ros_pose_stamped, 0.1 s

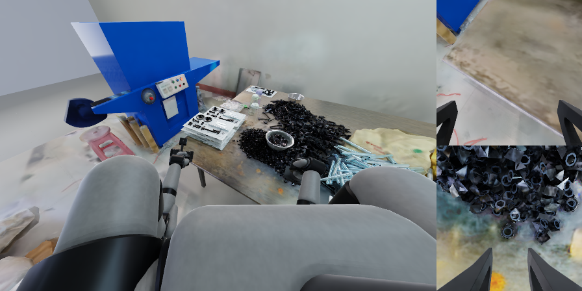R 409 -346 58, 28 -15 -95, -49 -87 -1, 31. L 592 294 70, 75 15 -65, 0 -97 -23, 89. Base. Camera 65 60 693, 70 0 -72, -1 -100 0
right_pose: {position: {x: 0.4095, y: -0.3459, z: 0.0575}, orientation: {x: 0.955, y: -0.249, z: 0.154, w: 0.037}}
right_gripper: {position: 0.0310}
left_pose: {position: {x: 0.5922, y: 0.2944, z: 0.0704}, orientation: {x: -0.907, y: 0.048, z: -0.406, w: 0.103}}
left_gripper: {position: 0.0890}
base: {forward: 0.0000, left: 0.0000, turn_left: 0.000}

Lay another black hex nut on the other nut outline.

right_pose: {position: {x: 0.4142, y: -0.3416, z: 0.0424}, orientation: {x: 0.956, y: -0.250, z: 0.153, w: 0.030}}
right_gripper: {position: 0.0325}
left_pose: {position: {x: 0.5921, y: 0.2943, z: 0.0705}, orientation: {x: -0.907, y: 0.048, z: -0.406, w: 0.103}}
base: {forward: 0.0000, left: 0.0000, turn_left: -0.001}
